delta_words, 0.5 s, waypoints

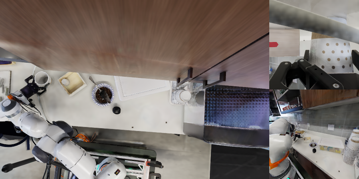R -574 1502 238, 67 36 65, -69 -1 72, 74. Camera 1560, 1 99 11, 100 -1 0

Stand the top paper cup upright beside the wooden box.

R up 1 near 2 tipaway 0 open 14
